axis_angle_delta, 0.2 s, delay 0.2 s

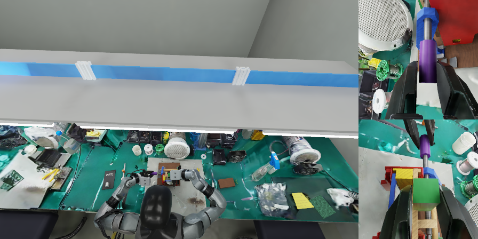R 264 -2 185, 13 82 -56, 94 8 33, 21. L 277 114 137, 53 -67 -52, -75 -8 -66, 18. Camera -48 -66 1090, 64 3 -76, 7 -100 2

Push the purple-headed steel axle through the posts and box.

right position: -0.2 0.0 -0.4; rotation: 0.04 -0.85 -0.53 0.4; gripper: 0.0
left position: -0.1 -0.6 0.0; rotation: 0.08 -1.00 -0.05 9.6; gripper: 0.0
